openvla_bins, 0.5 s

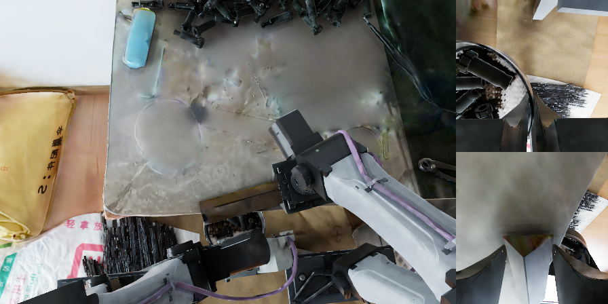R 117 81 685, 7 23 97, 25 94 -24, 51. L 36 225 710, 54 15 83, 18 94 -29, 5. Camera 704, 0 -24 -97

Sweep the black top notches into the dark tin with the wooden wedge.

142 114 131 129 129 131 28 125 160 99 135 126 129 0
